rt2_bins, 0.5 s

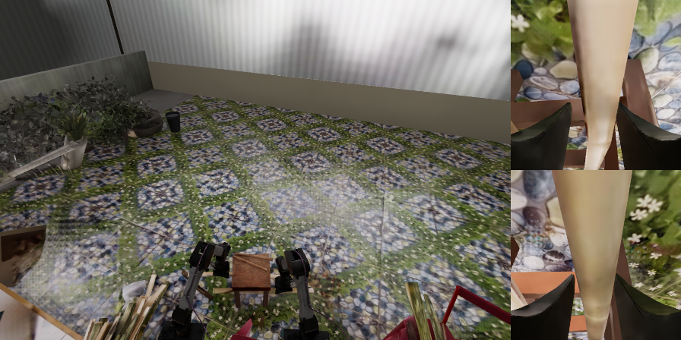R 324 -170 124, -1 2 -100, -100 -7 1, 38. L 413 160 122, 0 2 -100, 100 9 0, 43. Camera -566 -86 1649, 82 5 -57, 6 -100 0

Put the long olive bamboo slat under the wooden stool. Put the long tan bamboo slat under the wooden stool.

0 128 129 123 128 128 128 104 127 126 123 127 130 127 88
